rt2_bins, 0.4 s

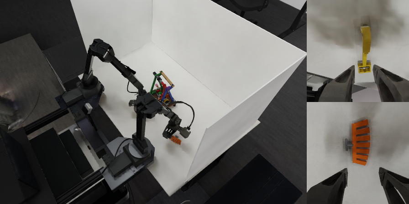R 231 -288 55, 1 0 -100, -95 -30 -1, 49. L 164 -67 65, -24 -33 -91, 68 -73 9, 27. Camera -222 -696 1231, 36 46 -81, 79 -61 0

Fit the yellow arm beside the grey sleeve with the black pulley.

0 128 129 128 128 128 129 64 129 126 126 129 137 138 155
